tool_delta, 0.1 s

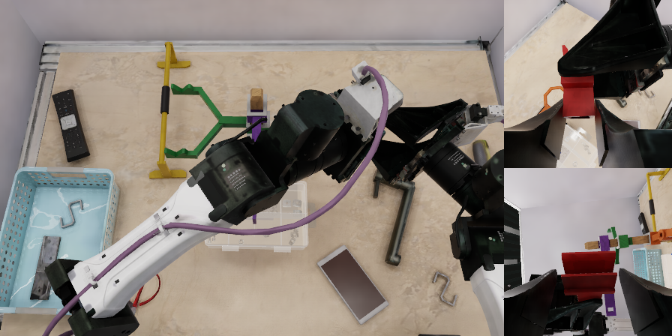R 176 619 334, -63 1 78, -5 100 -6, 82. L 148 615 314, 75 41 53, 58 0 -82, 31. Camera 983, -2 92 40, 100 2 0

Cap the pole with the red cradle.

R505498503500502498501 L500500500500500500469
